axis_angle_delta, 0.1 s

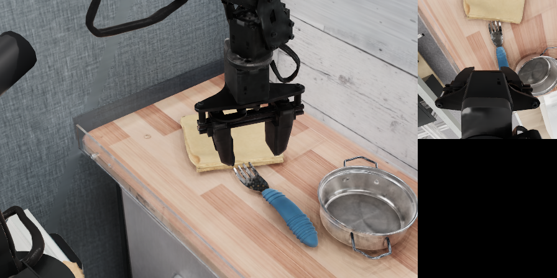R 257 25 93, 3 -3 -100, 92 -40 4, 37. Camera -57 -304 450, 49 62 -61, 78 -63 0

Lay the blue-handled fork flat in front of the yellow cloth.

position: 1.8 -1.3 -0.9; rotation: 0.19 0.07 0.98 4.7; gripper: 3.7
